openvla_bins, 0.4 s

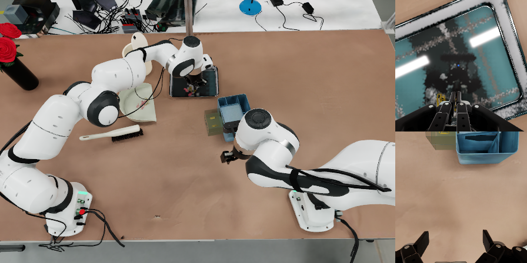R 163 113 997, 1 41 91, 98 -19 8, 88. L -11 -237 1342, 3 38 92, 93 32 -17, 6. Camera 1141, 0 -41 -91

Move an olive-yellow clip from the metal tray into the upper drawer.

128 128 128 128 128 128 255 134 128 98 129 133 135 0
